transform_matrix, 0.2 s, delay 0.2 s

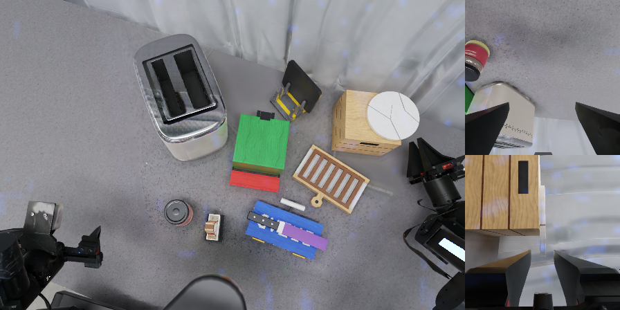R 565 -356 108, 82 57 0, 1 -1 100, 29. L 177 297 189, 55 10 -83, -18 98 0, 83. Camera 245 5 797, 25 7 -97, 27 -96 0
right matrix: -0.568 0.008 0.823 0.565 0.823 -0.010 0.568 -0.356 0.013 1.000 -0.001 0.108; gripper: 0.029
left matrix: -0.813 -0.182 0.552 0.177 -0.153 0.983 0.099 0.297 -0.561 -0.004 -0.828 0.189; gripper: 0.083

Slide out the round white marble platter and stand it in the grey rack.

right matrix: -0.571 0.009 0.821 0.583 0.821 -0.011 0.571 -0.342 0.014 1.000 -0.001 0.109; gripper: 0.030
left matrix: -0.814 -0.182 0.551 0.177 -0.152 0.983 0.100 0.296 -0.560 -0.003 -0.828 0.189
